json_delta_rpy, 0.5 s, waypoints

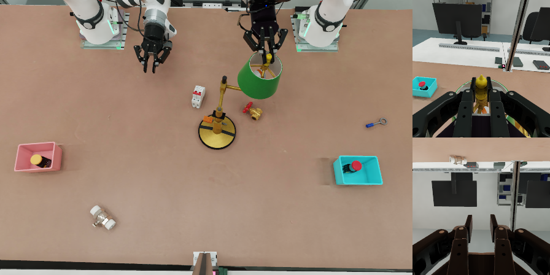R 328 -216 213, 99 -6 -12, 6 100 0, 29. L 405 182 383, 96 10 -24, 11 -99 3, 20. Camera 889 6 1027, -34 -1 -94, -1 100 0

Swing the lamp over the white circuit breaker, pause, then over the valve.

{"right": {"position": {"x": 0.1, "y": -0.1, "z": 0.0}}, "left": {"position": {"x": 6.1, "y": 14.3, "z": -4.1}, "rotation": {"roll": -0.2, "pitch": 0.1, "yaw": 0.0}, "grip": 0.04}}
